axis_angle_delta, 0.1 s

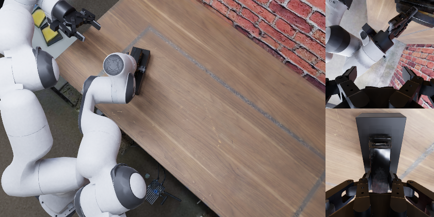R 528 378 107, 38 18 -91, -42 91 0, 31. L 474 523 295, 6 -99 -14, 91 11 -40, 85. Camera 184 -79 1325, 22 19 -96, 65 -76 0

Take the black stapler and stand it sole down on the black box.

right position: 0.2 0.1 -0.9; rotation: -0.32 -0.95 0.04 0.4; gripper: 0.0
left position: 0.0 0.0 0.0; rotation: -0.16 -0.97 -0.19 0.1
